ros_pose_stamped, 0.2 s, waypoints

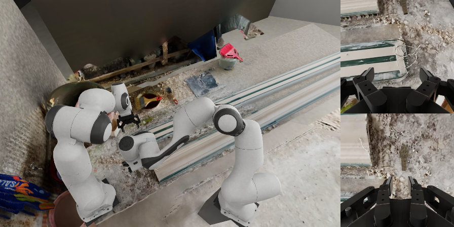R 175 192 113, 7 4 -100, -51 86 0, 30. L 397 249 108, -42 -14 -90, -33 94 0, 85. Camera -185 -21 1215, 54 1 -84, 2 -100 0
right_pose: {position: {x: 0.1755, y: 0.1921, z: 0.1126}, orientation: {x: -0.262, y: 0.964, z: 0.010, w: 0.038}}
right_gripper: {position: 0.0301}
left_pose: {position: {x: 0.3971, y: 0.2494, z: 0.1077}, orientation: {x: 0.163, y: -0.960, z: 0.036, w: 0.223}}
left_gripper: {position: 0.0850}

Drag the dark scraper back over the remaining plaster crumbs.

finished: true
